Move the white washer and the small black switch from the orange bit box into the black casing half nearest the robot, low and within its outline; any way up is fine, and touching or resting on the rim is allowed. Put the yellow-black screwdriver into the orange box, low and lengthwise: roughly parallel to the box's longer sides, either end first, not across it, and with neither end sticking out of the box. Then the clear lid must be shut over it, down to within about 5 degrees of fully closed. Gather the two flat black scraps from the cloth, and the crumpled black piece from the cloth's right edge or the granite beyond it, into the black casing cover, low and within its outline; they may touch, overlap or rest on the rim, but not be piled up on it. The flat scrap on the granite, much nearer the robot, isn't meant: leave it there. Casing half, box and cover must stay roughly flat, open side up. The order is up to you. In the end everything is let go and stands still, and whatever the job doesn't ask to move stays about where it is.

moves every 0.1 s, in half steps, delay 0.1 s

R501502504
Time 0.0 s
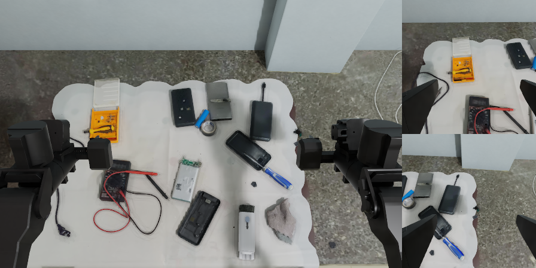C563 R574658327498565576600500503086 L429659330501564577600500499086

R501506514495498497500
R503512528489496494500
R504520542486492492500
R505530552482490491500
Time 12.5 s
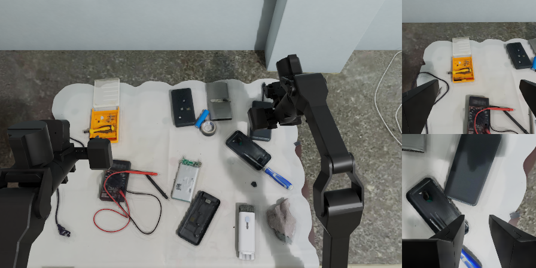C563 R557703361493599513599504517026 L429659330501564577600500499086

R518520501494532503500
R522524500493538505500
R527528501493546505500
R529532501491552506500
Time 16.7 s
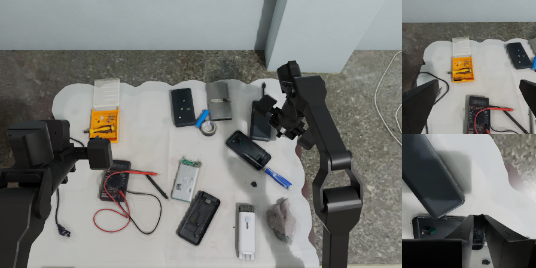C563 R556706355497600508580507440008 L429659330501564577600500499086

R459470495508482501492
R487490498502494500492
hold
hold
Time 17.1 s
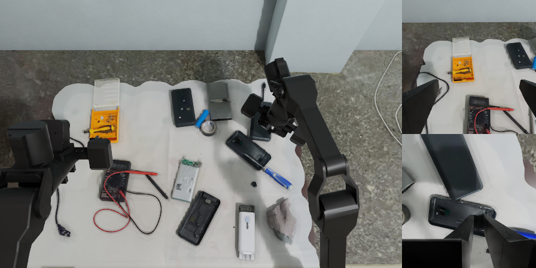C563 R551702354496599511584509447008 L429659330501564577600500499086

hold
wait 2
R490514502500492498492
R467550506497474496492
R442592504493454493492
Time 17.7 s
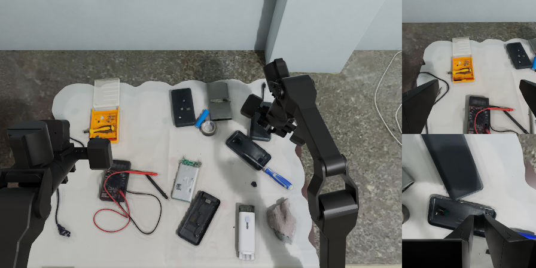C563 R549705355496599511588508453008 L429659330501564577600500499086

R429616499488444492492
R433608492489446494492
R455574490493462495492
R481532495498484498492
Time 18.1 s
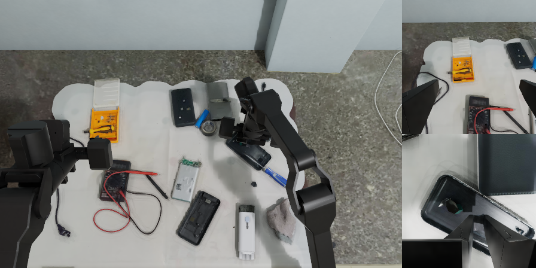C563 R537726354498600503599502486008 L429659330501564577600500499086

R498506500
hold
hold
hold
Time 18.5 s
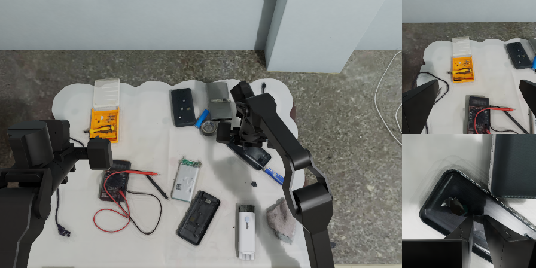C563 R537726354498600503599502487008 L429659330501564577600500499086

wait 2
R500498500500500500519
R500500500500500500519
R500478500500500500517
R500456498
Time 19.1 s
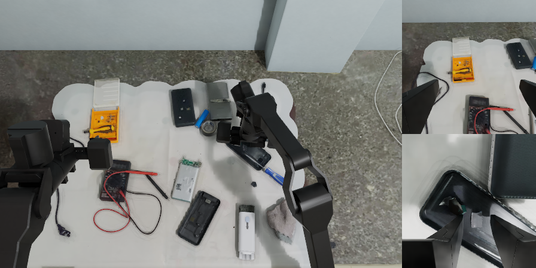C563 R537725355498600503599502487028 L429659330501564577600500499086

R505444469500484498500
R511444439500468498500
R515448424498458498500
R514448422498458498500
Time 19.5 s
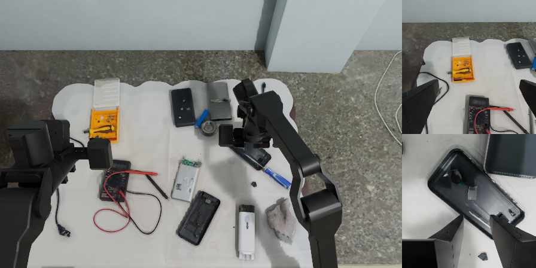C563 R539714346499600502600501504028 L429659330501564577600500499086

R508470454500476498500
R503490485500492500500
hold
hold
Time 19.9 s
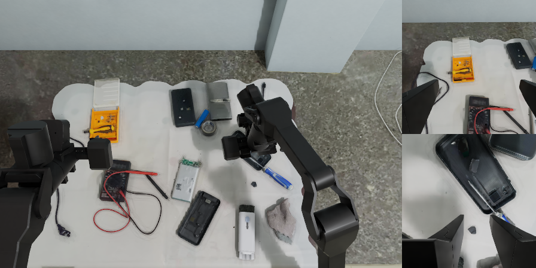C563 R540709340498600501599501515028 L429659330501564577600500499086

hold
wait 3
R501508494500496500500
R502524479500486498500
R503542461498476498500
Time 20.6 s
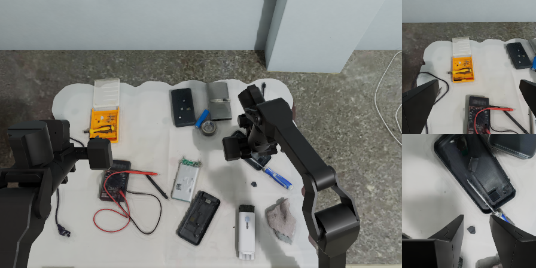C563 R540711339499600501598501518028 L429659330501564577600500499086

R507552448498468498500
R508556442498466498500
R508550444500470498500
R507534460500480500500
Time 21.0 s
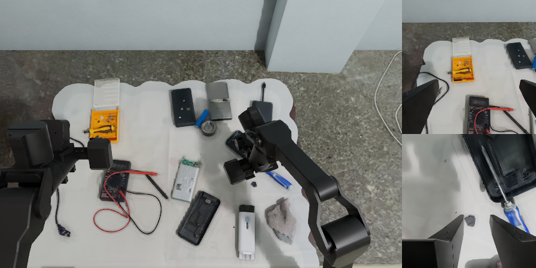C563 R542722328500600499592501539028 L429659330501564577600500499086

R505512483500492500500
hold
hold
hold
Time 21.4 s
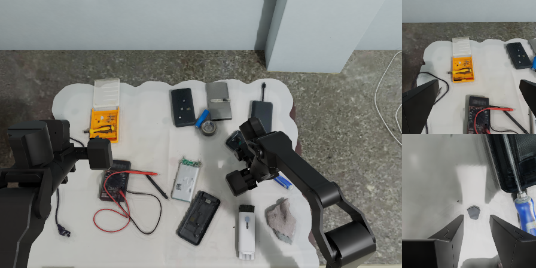C563 R542723326500600499590501543028 L429659330501564577600500499086

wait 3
R498512502
R492536503
R492542503
R496524501
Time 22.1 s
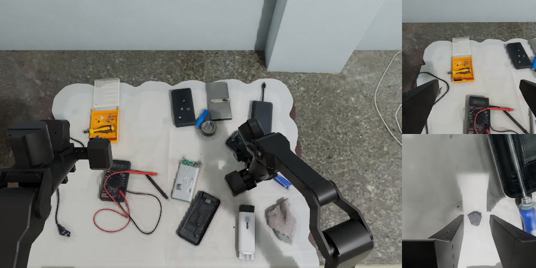C563 R541728327499600499590501543028 L429659330501564577600500499086

R500506500
hold
hold
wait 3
R500502500500498500472
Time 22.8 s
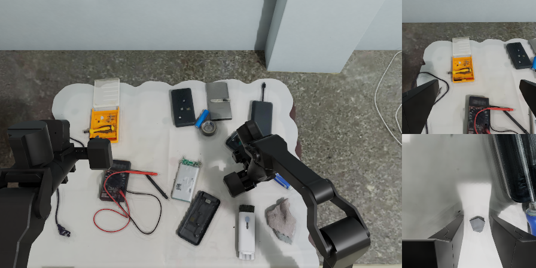C563 R541728327499600499590501543028 L429659330501564577600500499086

R500502500500498500472
R496496499500500502486
R500498498500500500488
R500474498500500500488
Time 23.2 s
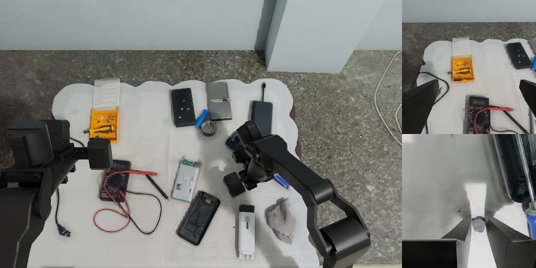C563 R541728326499600499590501543012 L429659330501564577600500499086

R500450498500500500488
R502438534
R506442566
R511442585
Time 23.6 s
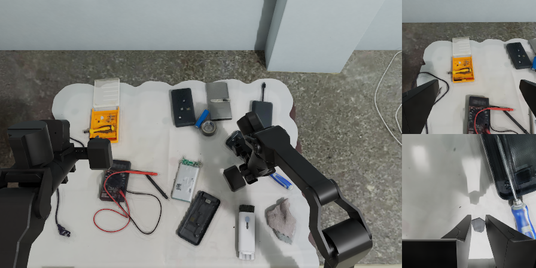C563 R542718333499600499591501543012 L429659330501564577600500499086

R511442583
R507464548
R501488514
hold
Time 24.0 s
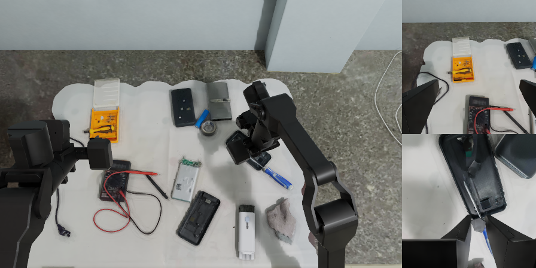C563 R543711343499600499590501543012 L429659330501564577600500499086

hold
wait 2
R499518514
R497558541
R497590562
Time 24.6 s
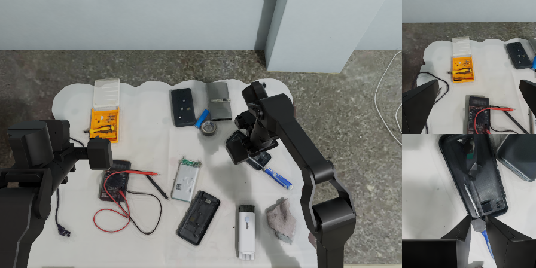C563 R542716347499600499590501543012 L429659330501564577600500499086

R499582551
R500540524
R499508506
hold
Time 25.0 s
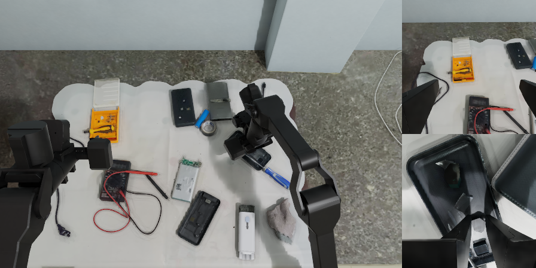C563 R542727353499600499590501543012 L429659330501564577600500499086

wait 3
R500498500500500500515
R500500500500500500515
R500480500500500500514
R500460500
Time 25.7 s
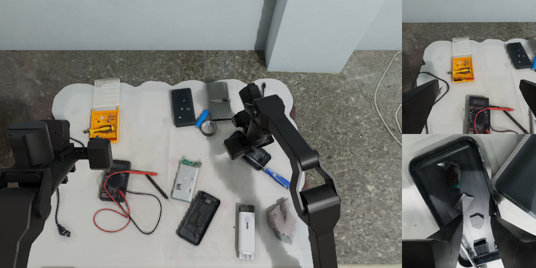C563 R542725353499600499590501543027 L429659330501564577600500499086

R508432497
R514420487
R510446490
R505482495
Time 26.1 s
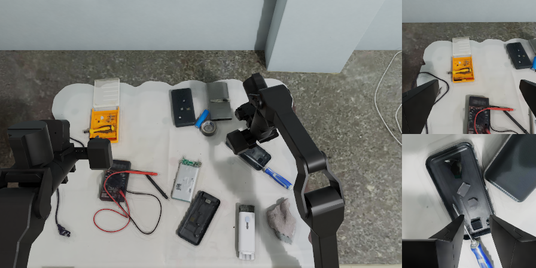C563 R544712352499600499590501543027 L429659330501564577600500499086

hold
hold
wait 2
R502496502502502500500
R507482503506504501500
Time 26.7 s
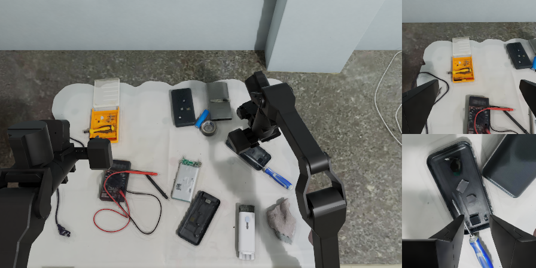C563 R544712352499600499590501543027 L429659330501564577600500499086

R517460503513506504500
R527438501521510506500
R534422498526514508500
R539412493530516507500
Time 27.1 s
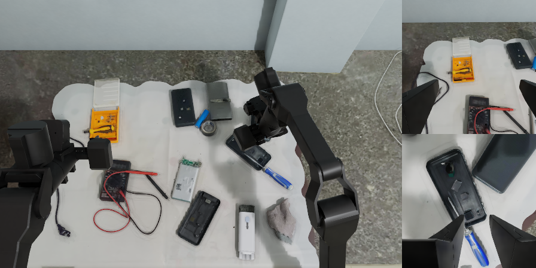C563 R549701352496599512593499537027 L429659330501564577600500499086

R548404485534518508500
R551402477538518507500
R553402468540520509500
R554406460540520509500
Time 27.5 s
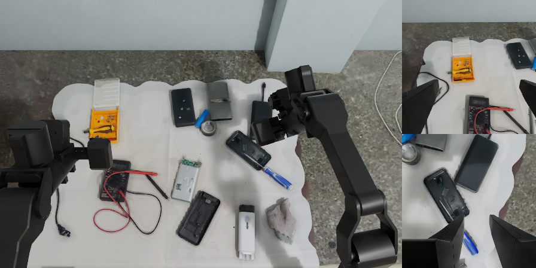C563 R558682347493593537597497525027 L429659330501564577600500499086

R553412454538520509500
R548420449538518507500
R543430445536516508500
R537442449534514506500
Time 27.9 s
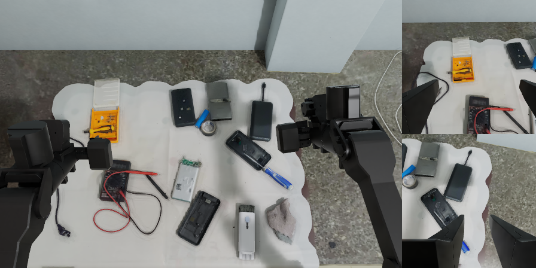C563 R568666336494579561599498512027 L429659330501564577600500499086

R534454453529514505500
R527466459525512504500
R519476468519508503500
R509484482511504502500
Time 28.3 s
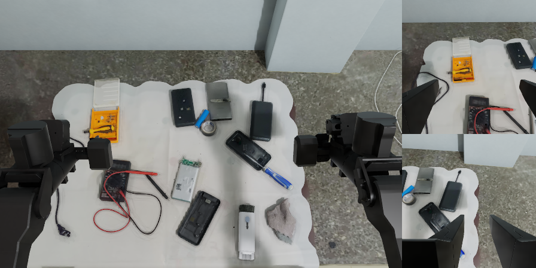C563 R574658328498567575600499504027 L429659330501564577600500499086

R505496493
hold
hold
hold
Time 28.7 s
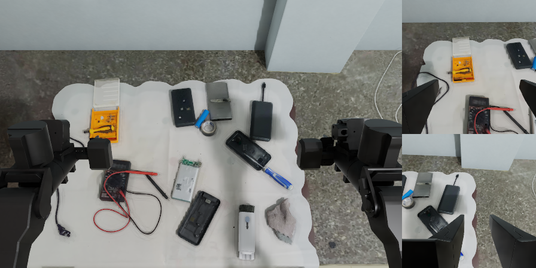C563 R574658327498565576600500503027 L429659330501564577600500499086

hold
L499502504
L497504515496500501500
L493508530490498500500
L492514546487496498500
L488524559484496499500
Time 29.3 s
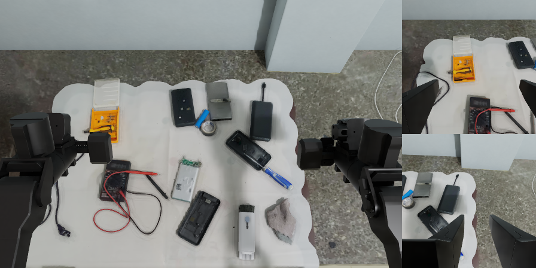C563 R574658327498565576600500503027 L428661335500568573600500500086

L485534572480496500500
L480546579478494500500
L476560584475494498500
L475572586475494498500
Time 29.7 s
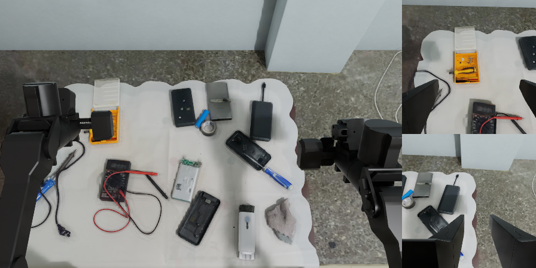C563 R574658327498565576600500503027 L424670351498579562600500504086

L475582584475494496500
L474594580473494497500
L472604572473494497500
L473606562475494498500
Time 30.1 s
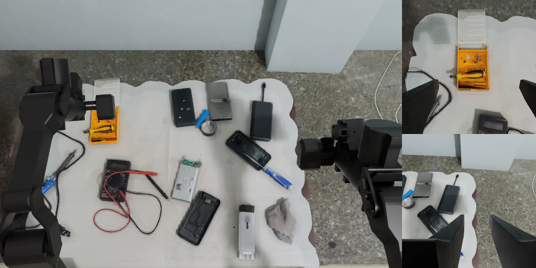C563 R574658327498565576600500503027 L419690366497589546600499509086

L473608552477494498500
L475602541479496498500
L479594530481496497500
L484578521486496499500
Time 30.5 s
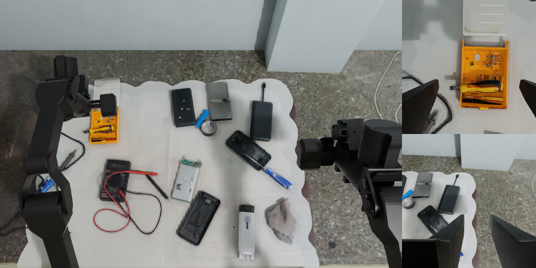C563 R574658327498565576600500503027 L413711374497595531599499512086

L488558514490496500500
L493534507494498499500
L496512503
hold
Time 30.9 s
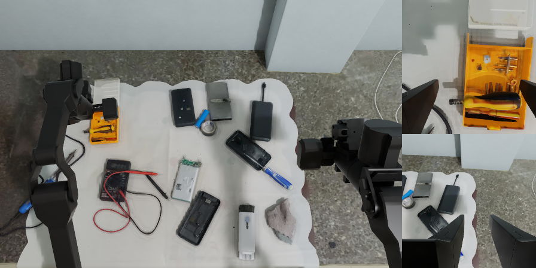C563 R574658327498565576600500503027 L412719376497596526599499514086

hold
hold
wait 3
L503504506500502500460
L501508508500500500460
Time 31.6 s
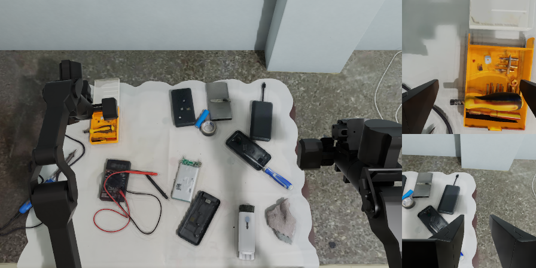C563 R574658327498565576600500503027 L412719376497596527599499514072

L503508504500500500460
L503508504500500500460
L501510506500500500482
L501508506500500500494
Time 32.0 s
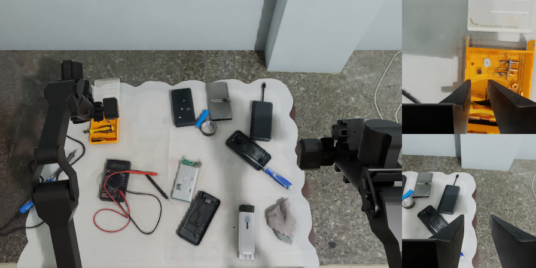C563 R574658327498565576600500503027 L412721377497596527599499514004

L501508504500500500507
L503508506
L503508506
L501504504
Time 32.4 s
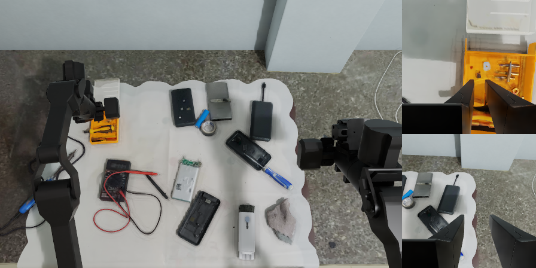C563 R574658327498565576600500503027 L413722378497596527599499514012

L501506504
L503508504
L503508504
L501506504
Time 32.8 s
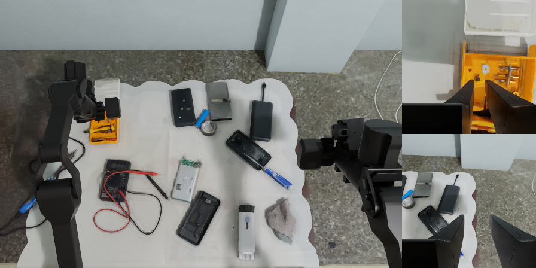C563 R574658327498565576600500503027 L413724379497596527599499514012

L500508502
L500508500
L500510498
L500510500
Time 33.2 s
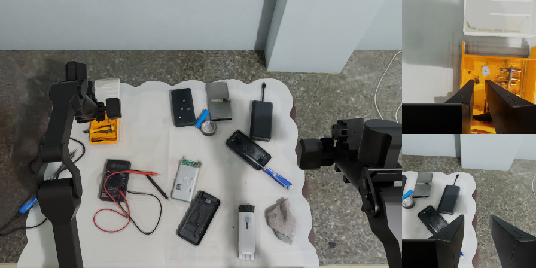C563 R574658327498565576600500503027 L413725379498596527599499514012

L500512498
L500506500
L500504498
hold
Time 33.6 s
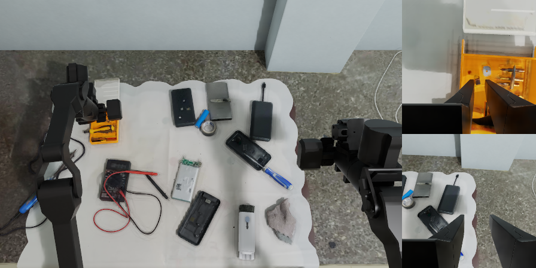C563 R574658327498565576600500503027 L413726379498596527599499514012

hold
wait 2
L500502500
L500508500
L500508500
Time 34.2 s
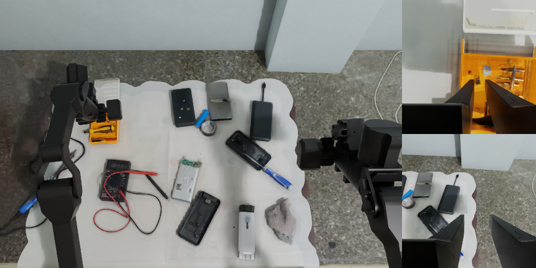C563 R574658327498565576600500503027 L413727379498596527599499514012

L500510502
L500510502
L500510500
L502510500
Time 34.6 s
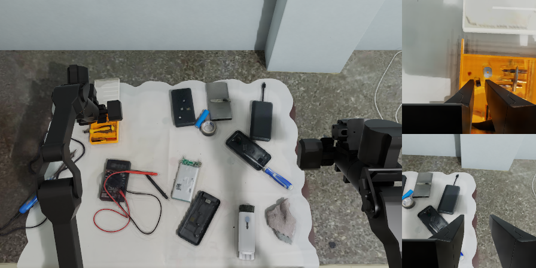C563 R574658327498565576600500503027 L413729379498596527599499514012

L500510498
L500510498
L500510500
L500512500
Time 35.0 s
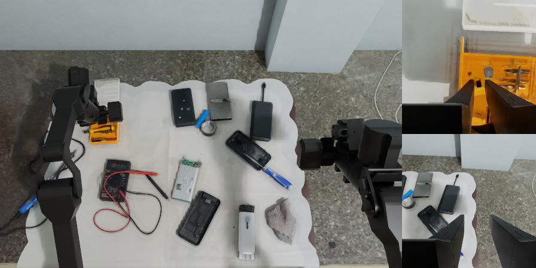C563 R574658327498565576600500503027 L413729379497596527599499514012

L500500500
L500500500
hold
hold
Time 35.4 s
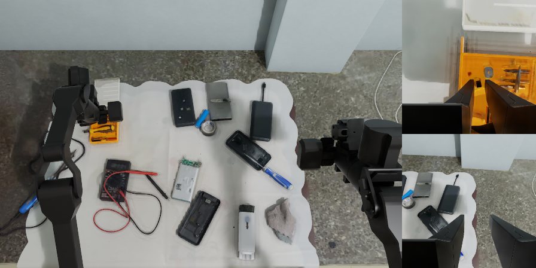C563 R574658327498565576600500503027 L413729380497596527599499514012

hold
hold
L500502500502500500488
L500502500502500500488
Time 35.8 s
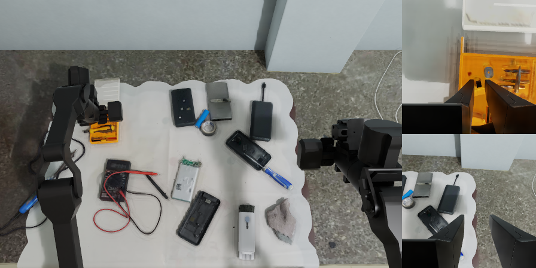C563 R574658327498565576600500503027 L412729380497596527599499514002

hold
hold
L502462500506500501500
L502426500513500502498
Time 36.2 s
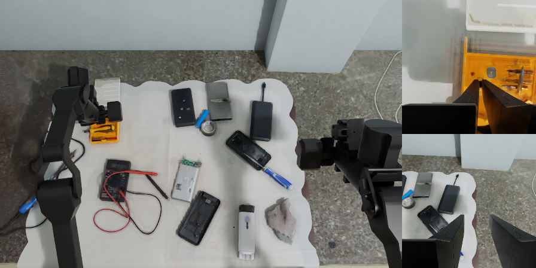C563 R574658327498565576600500503027 L413729379497596528599499514002

L525418479506516501498
L545432457496532503498
L561444444492540503498
L561444444492540503498
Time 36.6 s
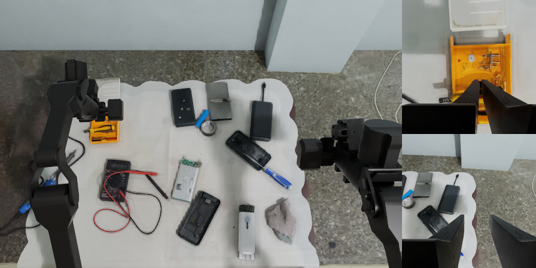C563 R574658327498565576600500503027 L421714373501596528600500496002

L559440445492538501498
L559442445492538501498
L535464467496524503498
L510488490500508502498
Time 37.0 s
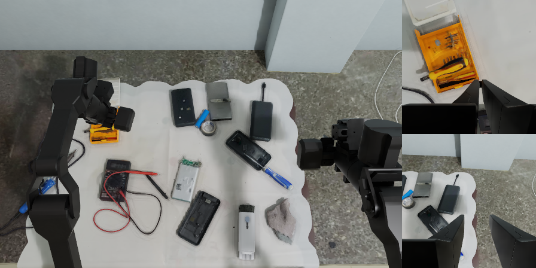C563 R574658327498565576600500503027 L433703365507597523596500471002

L496498501
hold
hold
hold
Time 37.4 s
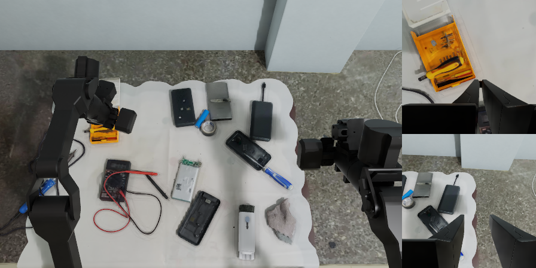C563 R574658327498565576600500503027 L432703365507597523596500472002

L511500496500502500498
L548508485498506498498
L596518470496512499498
L639528448496518499498
L661532424496522501498
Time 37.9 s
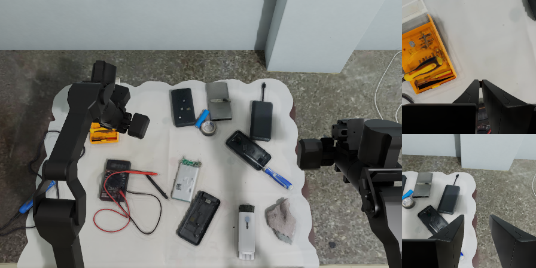C563 R574658327498565576600500503027 L449706359509598520594499465002

L670540396494526501498
L664544373494528501498
L645546356494528501498
L621544348494526503498
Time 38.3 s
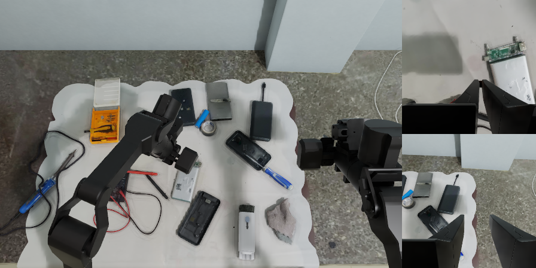C563 R574658327498565576600500503027 L482714335511598515585498447002

L591540353496522503498
L564536369496520503498
L539528400498516502498
L520516442500510500498
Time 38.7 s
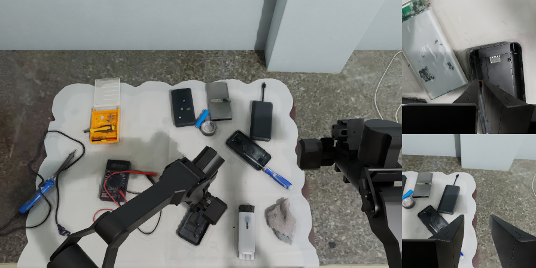C563 R574658327498565576600500503027 L496721309511599511577499436002

L506506479
L501502496
hold
hold
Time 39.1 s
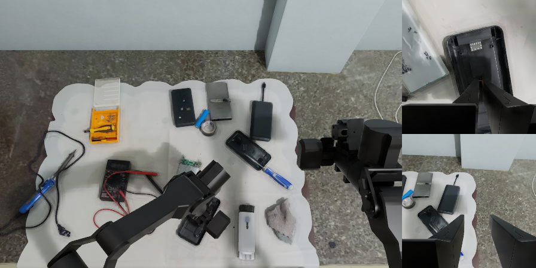C563 R574658327498565576600500503027 L497722307511599511576499434002

hold
L504512499
L509538492500502500498
L510546490498504500498
L505528493
L502508498
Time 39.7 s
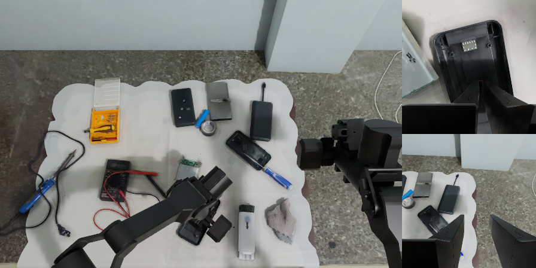C563 R574658327498565576600500503027 L499729305511599510575499433002

hold
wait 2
L498500500500500500515
L500498500500500500515
L500478500500500500513
